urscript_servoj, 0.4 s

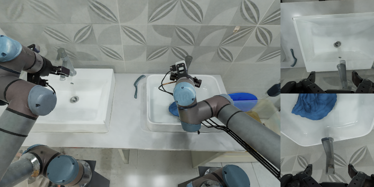R joints 114 -103 127 -161 -122 27, 455 -182 337, 79 -24 -57, 29 96 0, 88. L joints 72 -126 112 -102 -80 -15, 375 439 409, 47 2 -88, 0 100 3, 87. Camera -95 28 970, 56 3 -83, 5 -100 0
servoj([1.9923, -1.7926, 2.2222, -2.8150, -2.1366, 0.4796]) # right
rq_move(0) # right
servoj([1.2565, -2.1989, 1.9608, -1.7832, -1.4019, -0.2570]) # left
rq_move(0) # left

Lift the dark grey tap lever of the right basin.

servoj([1.9791, -1.7859, 2.2254, -2.8291, -2.1197, 0.4691]) # right
rq_move(118) # right
